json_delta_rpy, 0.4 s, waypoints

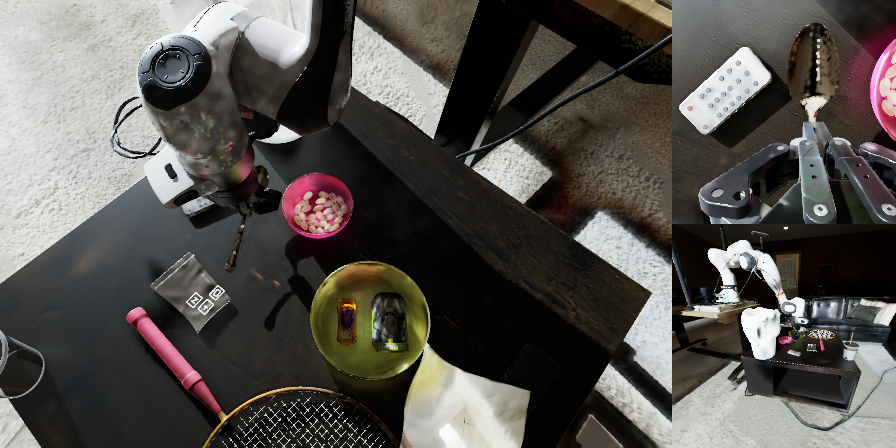R 609 -60 52, -9 -12 -99, -59 81 -5, 7. Camera 731 295 682, -30 -33 -89, -74 67 0

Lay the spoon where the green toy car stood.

{"arm": {"position": {"x": 3.5, "y": 0.2, "z": -19.2}, "rotation": {"roll": 2.3, "pitch": 1.6, "yaw": -0.2}, "grip": 0.00}}
